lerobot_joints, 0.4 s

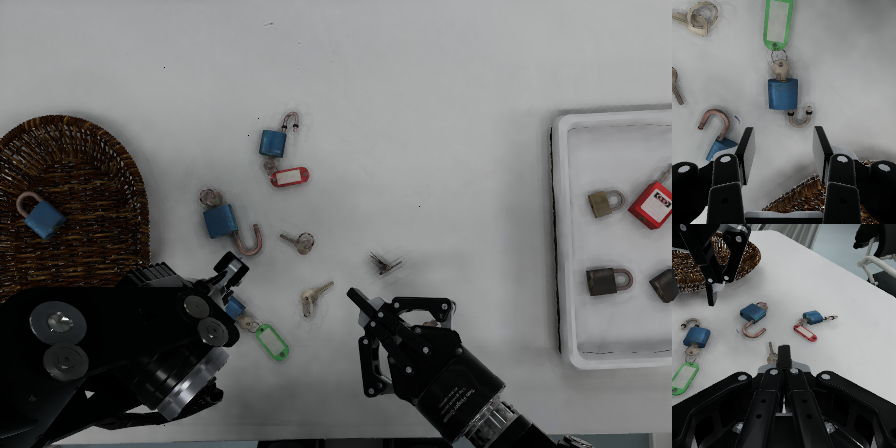R joints 18 -19 11 85 22 10 23, 302 -7 111, 65 68 -34, 75 -63 19, 0. L joints -92 11 40 -93 -32 25 26, 293 160 78, 7 7 -100, -76 65 0, 47. Camera 311 5 703, 12 2 -99, 1 -100 -2
{"right_j1.pos": 17.5, "right_j2.pos": -18.9, "right_j3.pos": 11.3, "right_j4.pos": 84.8, "right_j5.pos": 22.5, "right_j6.pos": 10.0, "right_j7.pos": 22.8, "right_grip.pos": 0, "left_j1.pos": -92.4, "left_j2.pos": 10.6, "left_j3.pos": 39.5, "left_j4.pos": -92.7, "left_j5.pos": -31.7, "left_j6.pos": 25.3, "left_j7.pos": 26.2, "left_grip.pos": 54}

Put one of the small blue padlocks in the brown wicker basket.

{"right_j1.pos": 17.5, "right_j2.pos": -18.9, "right_j3.pos": 11.3, "right_j4.pos": 84.8, "right_j5.pos": 22.5, "right_j6.pos": 10.0, "right_j7.pos": 22.8, "right_grip.pos": 0, "left_j1.pos": -88.3, "left_j2.pos": 5.9, "left_j3.pos": 41.3, "left_j4.pos": -88.1, "left_j5.pos": -32.7, "left_j6.pos": 25.0, "left_j7.pos": 23.4, "left_grip.pos": 55}
